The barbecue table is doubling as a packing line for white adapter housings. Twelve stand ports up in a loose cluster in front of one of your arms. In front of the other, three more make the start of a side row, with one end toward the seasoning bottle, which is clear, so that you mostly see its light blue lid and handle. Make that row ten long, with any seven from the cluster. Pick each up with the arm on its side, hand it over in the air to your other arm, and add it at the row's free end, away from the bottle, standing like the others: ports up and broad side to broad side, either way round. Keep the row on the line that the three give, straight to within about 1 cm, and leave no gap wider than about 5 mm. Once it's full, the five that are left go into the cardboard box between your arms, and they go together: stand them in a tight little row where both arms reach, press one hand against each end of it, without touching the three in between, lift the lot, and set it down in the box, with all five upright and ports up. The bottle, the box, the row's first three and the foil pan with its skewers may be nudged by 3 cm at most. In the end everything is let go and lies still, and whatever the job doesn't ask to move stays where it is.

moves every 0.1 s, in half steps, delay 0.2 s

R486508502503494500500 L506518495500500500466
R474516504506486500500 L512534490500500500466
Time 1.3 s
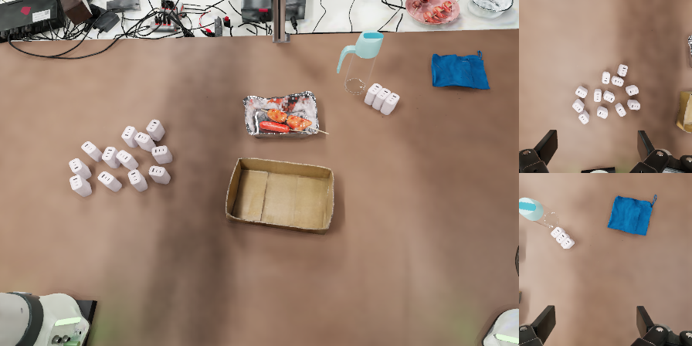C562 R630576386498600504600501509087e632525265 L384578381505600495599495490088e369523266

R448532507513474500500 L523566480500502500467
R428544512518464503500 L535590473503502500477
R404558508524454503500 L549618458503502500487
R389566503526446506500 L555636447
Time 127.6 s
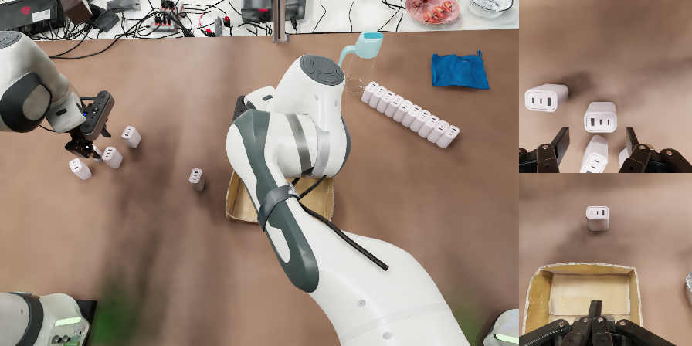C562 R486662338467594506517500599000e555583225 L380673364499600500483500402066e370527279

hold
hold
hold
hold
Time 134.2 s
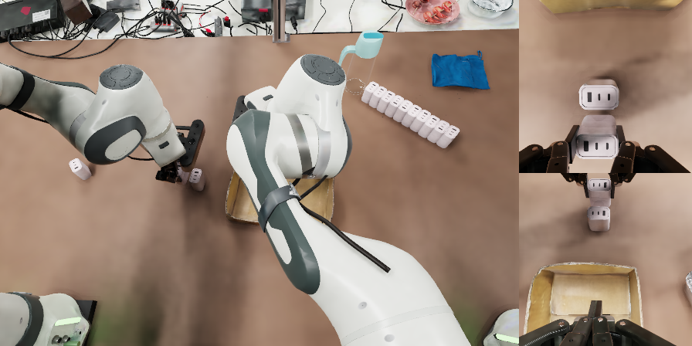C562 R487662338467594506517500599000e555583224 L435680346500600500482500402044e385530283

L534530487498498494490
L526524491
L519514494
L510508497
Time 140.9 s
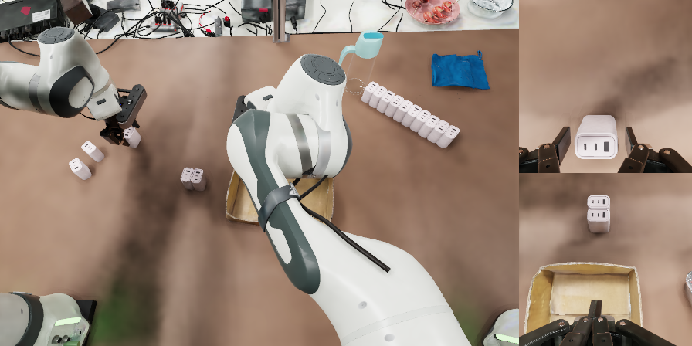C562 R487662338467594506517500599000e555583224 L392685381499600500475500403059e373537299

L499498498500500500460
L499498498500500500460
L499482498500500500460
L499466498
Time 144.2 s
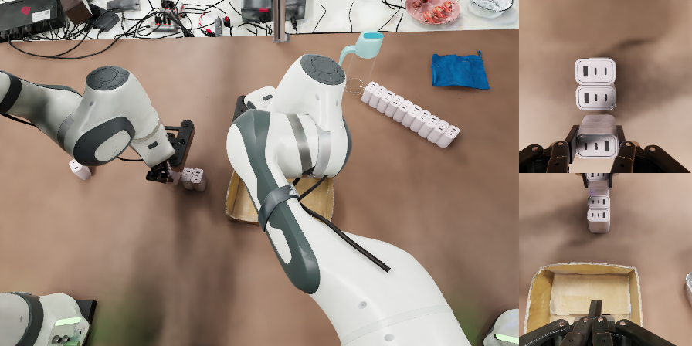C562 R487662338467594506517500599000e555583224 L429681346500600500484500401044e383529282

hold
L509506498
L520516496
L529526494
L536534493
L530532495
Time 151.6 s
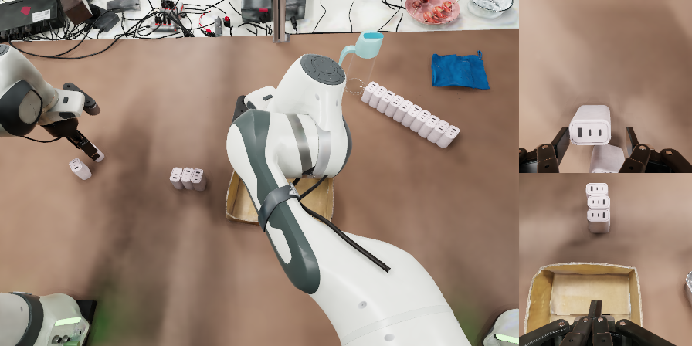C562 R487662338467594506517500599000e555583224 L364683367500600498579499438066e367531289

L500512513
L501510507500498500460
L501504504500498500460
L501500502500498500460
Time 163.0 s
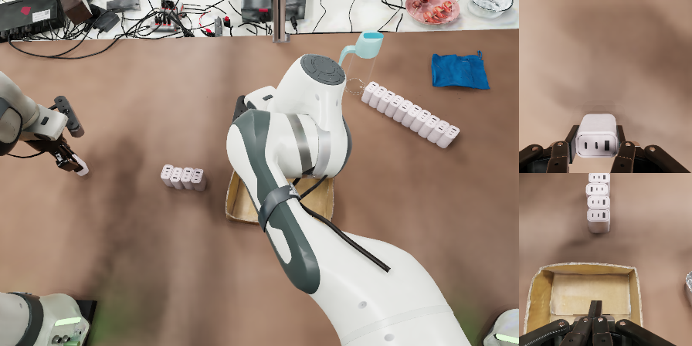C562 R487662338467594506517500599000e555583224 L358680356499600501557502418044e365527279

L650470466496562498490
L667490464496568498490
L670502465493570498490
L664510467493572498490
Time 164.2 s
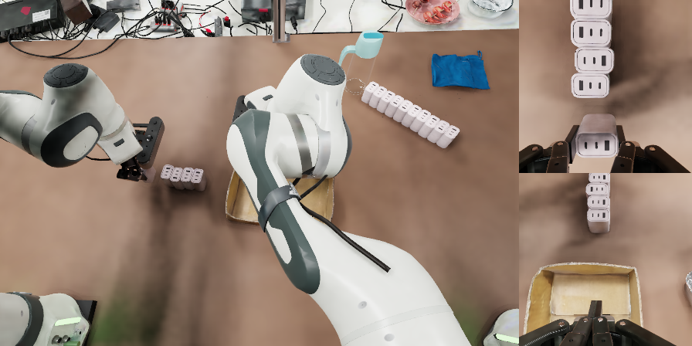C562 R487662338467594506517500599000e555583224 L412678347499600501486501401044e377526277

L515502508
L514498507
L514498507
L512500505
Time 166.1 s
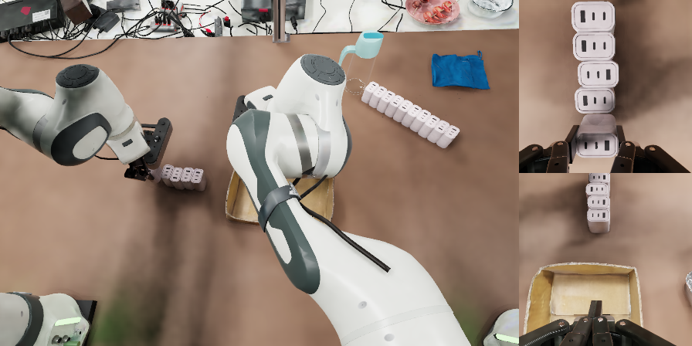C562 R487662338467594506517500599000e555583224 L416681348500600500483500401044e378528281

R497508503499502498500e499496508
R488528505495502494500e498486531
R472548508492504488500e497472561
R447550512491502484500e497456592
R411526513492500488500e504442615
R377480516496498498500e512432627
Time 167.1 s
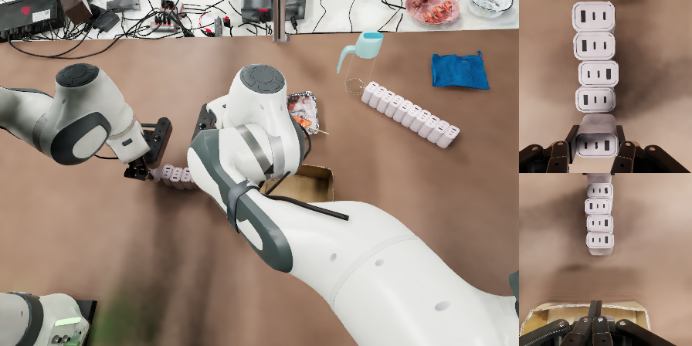C562 R467666339471596506518499598000e556574242 L415680349500600500483500401044e378528280

R491498508
R512534505498500491500
R521548503498500489500
R521550503500502487500
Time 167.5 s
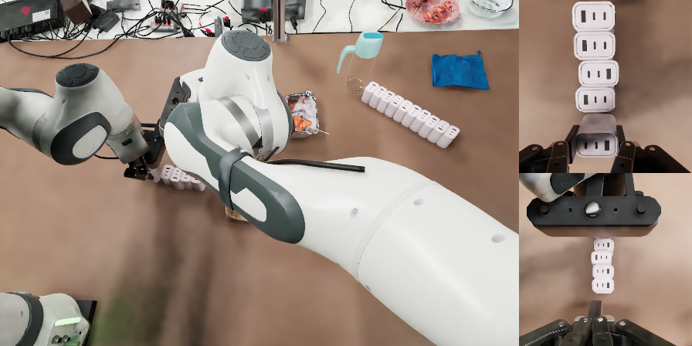C562 R455651341462592506517501599000e559567250 L415680349500600500483500401044e378528280

R522546505501502489500
R519540507499502490500
R516530507501500492500
R510518505
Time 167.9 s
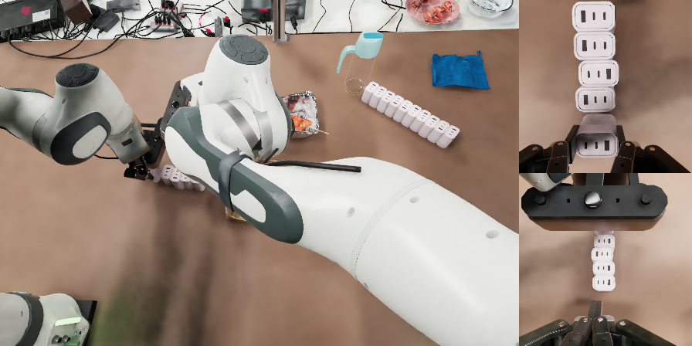C562 R456654340464593505517501599000e559567250 L415680349500600500483500401044e378528280

R504506502
R499496498
R497492497
R499494498
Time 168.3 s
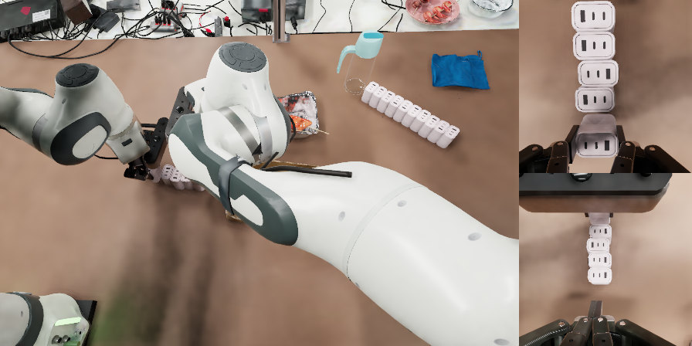C562 R458658342467594506517500599000e558569251 L415680349500600500483500401044e378528280

R502496499
R504498499
R504498499
hold
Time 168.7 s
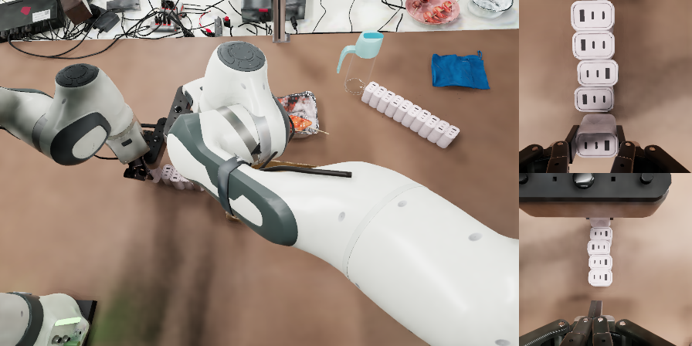C562 R458658341467594506517500599000e558570251 L415680348500600500483500401044e378528280

hold
hold
hold
hold
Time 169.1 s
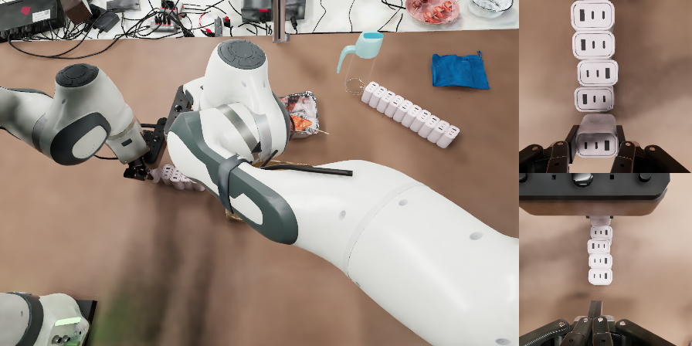C562 R458657342467594505517500599000e558569251 L415680348500600500483500401044e378528280

L510510499500502503490
L517520498
L524528498500502506490
L533534495
L531532500
L528526505
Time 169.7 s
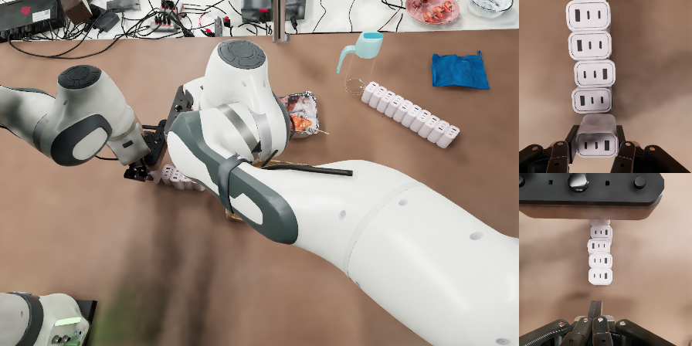C562 R458657342467594505517500599000e558569251 L416681348498600500481500402044e378528281

L520522511
L517520514
L515518514
L515518514
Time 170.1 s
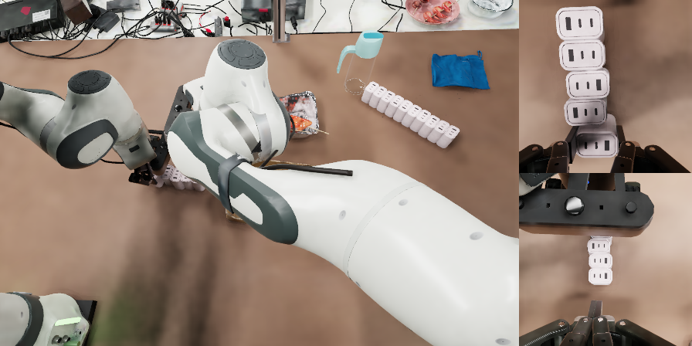C562 R458657342467594505517500599000e558569251 L418683346497600499480499402044e379529283

L515516514
L515516514
L515516514503496500528
L515514511503498500528
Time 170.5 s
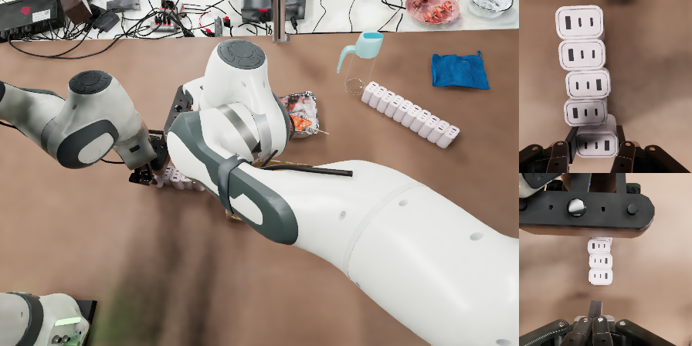C562 R458657341467594505517500599000e558569251 L417683346497600499480498402044e379529283

L512512508503498500528
L507508505502498499522
L495502504502500499513
L484498503
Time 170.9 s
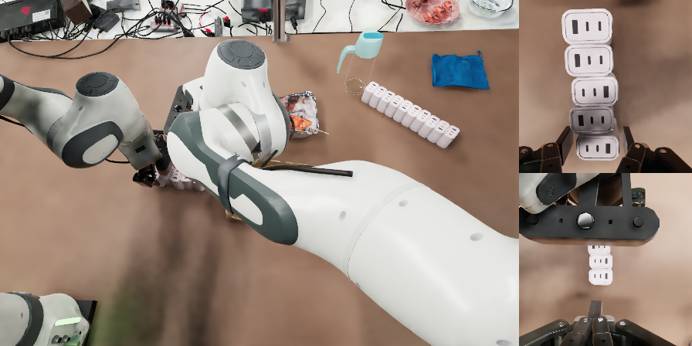C562 R458657341467594505517500599000e558569251 L419685348497600500481499402063e380530285

L473496505
L463494503
R500508500 L456494504499502496500
R500516500 L449494502498504491500
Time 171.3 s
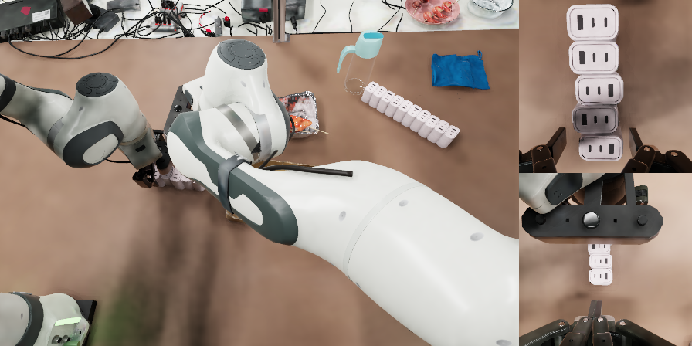C562 R458657341467594505517500599000e558569251 L418686349497600500483500401072e380531287

R497528500 L449494499497504484500
R496538501 L451494495496504477500
R493550501 L462492490497504471500
R489558502 L471490488497504471500
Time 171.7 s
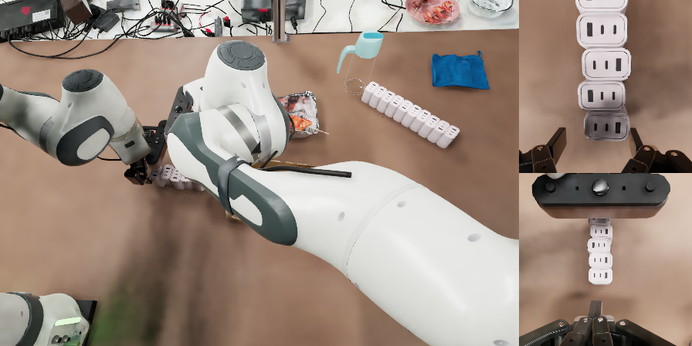C562 R458658341468594506517500599000e558570251 L413686351501600499484499401072e378531287

R484566503 L483490486497506471460
R479572510501502507500 L491490487499506472460
R475574514502502509500 L497490487498506473460
R475574517502500509500 L498492486498506473460
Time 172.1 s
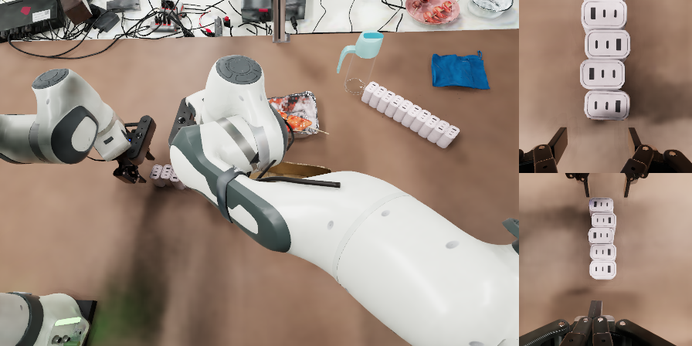C562 R459666340470595505517500599000e556573251 L409686352516599497485499401065e373530288

R472568516502498509500 L500494484498506476460
R470562518502498509500 L504496483496506477460
R470554518503498510500 L508494482496506483468
R470548518503498510500 L513494484497506487477
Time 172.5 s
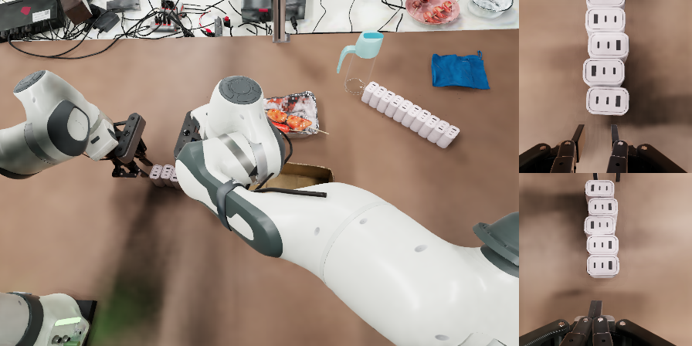C562 R459675340471596505518500598000e555577251 L409686352526596497486501401032e370531288

R472538516503498510500 L515492487498506491487
R473532515501498510500 L515490487498506494500
R473522515501498510500 L511490488498506494500
R476514515501498510500 L508490488498506494500
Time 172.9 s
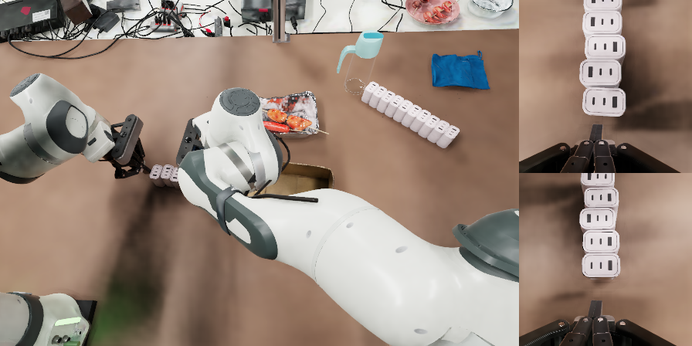C562 R458683340471595505518500598000e553582253 L409686351531595496485501401000e368531289

R478508514501498510500 L506490489498504494500
R479506513501498510500 L506490489498504494500
R479506513501498510500 L506490489498504494500
R481508511502498509500 L503490492499504496500
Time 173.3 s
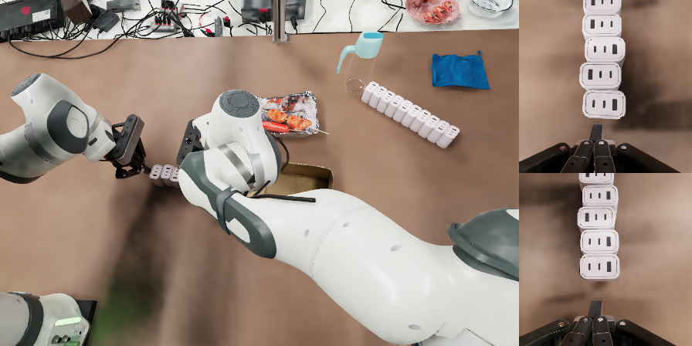C562 R458684341471595505518500598000e553583254 L410686351531595496485501401000e368531289

R484508512502498509500 L500492494
R489506509 L497494497
R493504504 L497494497
L497494497
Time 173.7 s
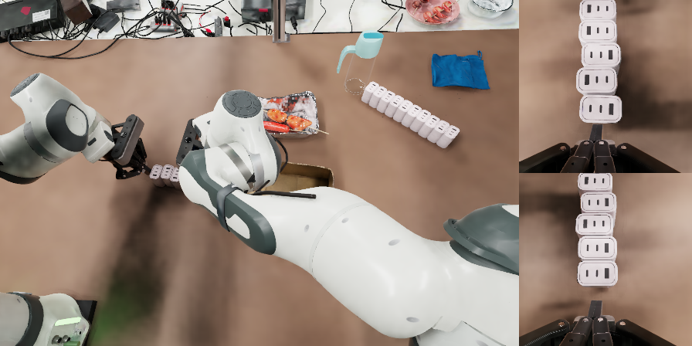C562 R456685342467594505517500598000e553584255 L411686350533594494484500401000e368531289

L497496497
L497498497
L496500495
L496502495
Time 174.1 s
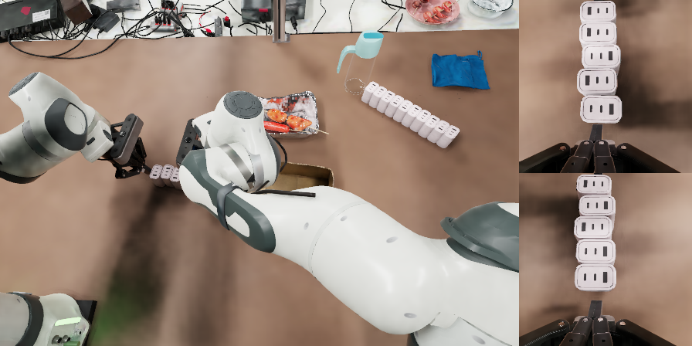C562 R455685342466594506517500599000e553585256 L411685350534594495483500401000e368531289

L498502494
L497502497
hold
hold
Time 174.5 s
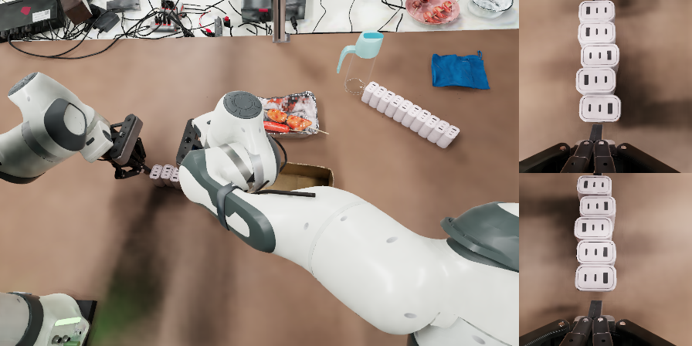C562 R455685342466594506517500599000e553585256 L411685350533594494483500401000e368530288

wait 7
R499500498 L502500499
R492500499 L506500498
R484502500 L512500495
R479502503 L516498494
R473502505 L519498494
R471504506 L522498495
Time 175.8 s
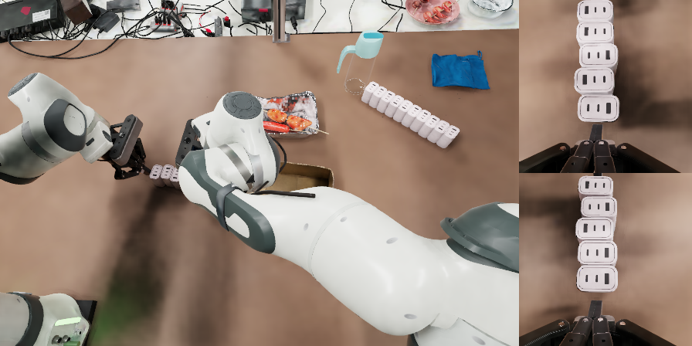C562 R454685342466594505516500599000e553585255 L411685349533594494483500401000e368530288

R469502510 L525498495
R472502513 L527498495
R469498513 L532496494
R465496512 L539496493
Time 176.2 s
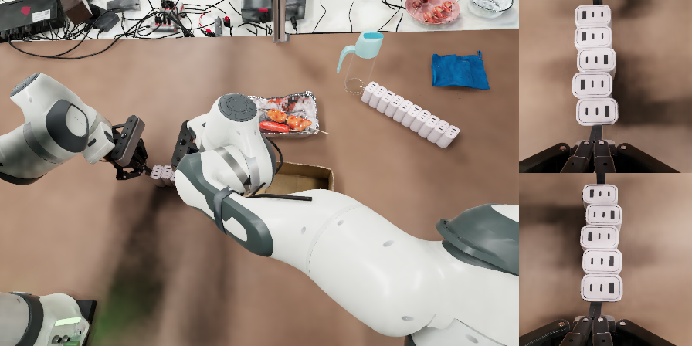C562 R452685341465594506516500599000e553586256 L412685349533594494482500402000e368530288

R464492510 L543496492
R462490508 L548496491
R464490507 L549496490
R466490506 L549498490
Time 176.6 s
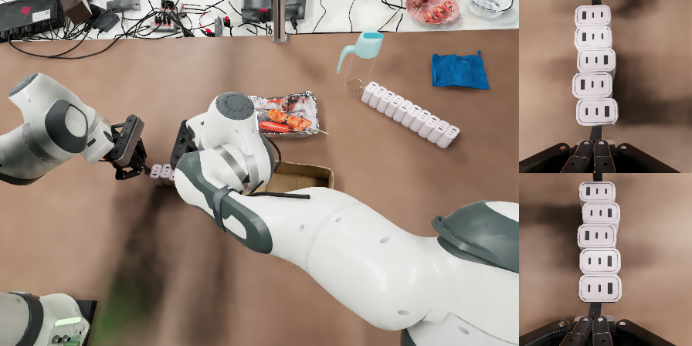C562 R451686342466594505516500599000e553588257 L412684349533594495483501401000e369530287

R467474505 L548484488
R469460503 L548470488
R469434503 L549446487
R472412501 L548426482495502497500
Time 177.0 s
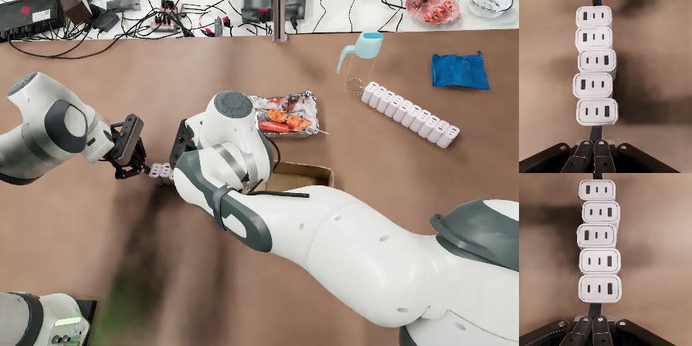C562 R451686343466594505516500599000e553589258 L411684349532595496484501401000e369530287

R470386496 L548404480495502497500
R471366491 L549390477495502497500
R473354487 L549382474493502498500
R477350483 L549380471492502497500
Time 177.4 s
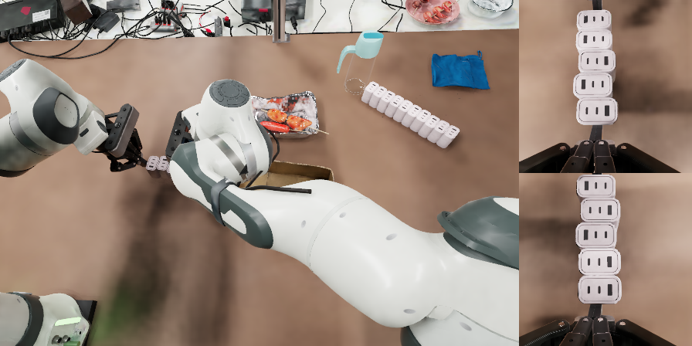C562 R451678345468594506516499599000e553586258 L412674351532595498484503401000e372526276

R503364476498504504500 L572394464492502497500
R532380470498504504500 L597410462490502495500
R559410465497504503500 L624438460492502494500
R578436456 L642462460492502494500
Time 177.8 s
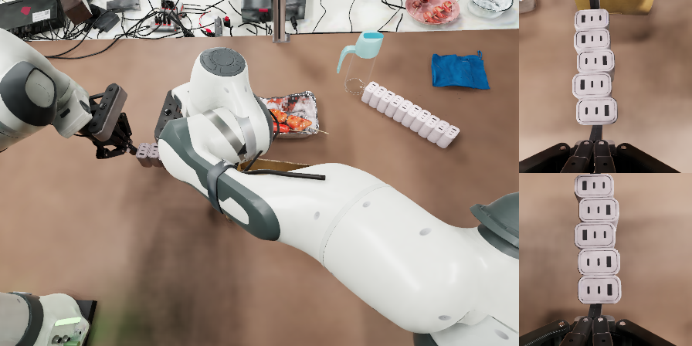C562 R452662345468595507515498599000e555578256 L412658350531595498484503401000e378523259

R565456460 L629480466492502494500
R567468461 L630488467491502492500
R568470463500500506500 L633490473492502491500
R553472470501500507500 L619490482492500491500
